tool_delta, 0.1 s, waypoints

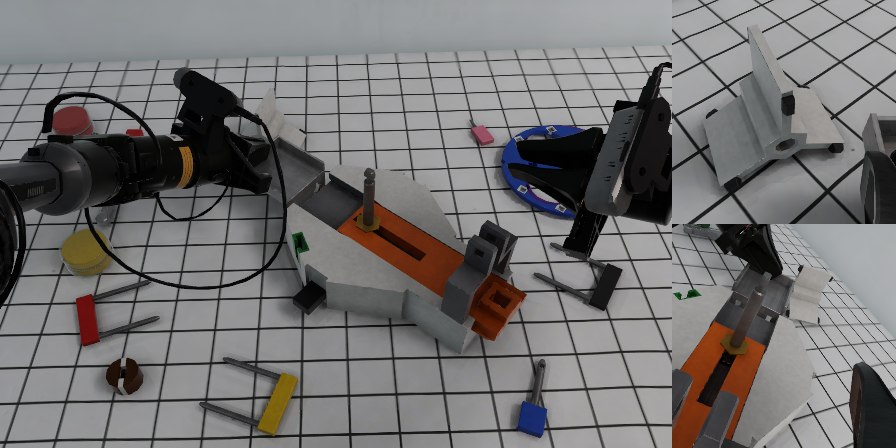R 166 398 396, -79 28 54, 41 -40 82, 15. L -105 513 542, 55 51 67, 77 0 -63, 3. Camera 581, -2 77 63, 100 2 0

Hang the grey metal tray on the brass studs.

R500500500500500500499 L500506502499498501497
